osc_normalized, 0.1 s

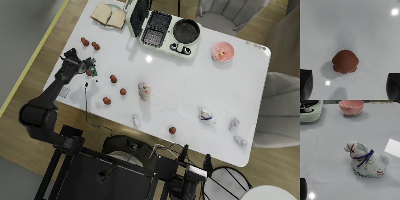R 178 -295 199, 95 -2 -31, -2 -100 0, 83. L 392 388 105, 25 27 -93, 78 -63 3, 62. Camera 177 -74 944, 20 7 -98, 34 -94 0

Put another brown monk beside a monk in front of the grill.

[0.000, 0.000, 0.000, 0.000, 0.000, 0.000, -1.00, 0.003, -0.001, 0.001, 0.000, 0.000, 0.000, -0.50]
